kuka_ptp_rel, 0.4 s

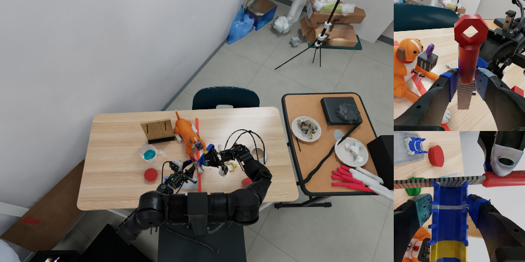R joints 42 30 -68 47 -42 -19 76, 269 -22 168, -16 96 -25, 14 27 95, 38. L joints 17 -35 32 110 -34 -4 -5, 254 19 216, 75 -65 -15, -59 -75 30, 17. Camera -122 -6 1276, 46 1 -89, -2 -100 -1

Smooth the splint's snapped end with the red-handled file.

R: GRIP(0.0)
L: PTP_REL {A1 0.51, A2 -1.47, A3 -1.49, A4 2.82, A5 -1.45, A6 0.33, A7 0.97}
L: GRIP(0.0)
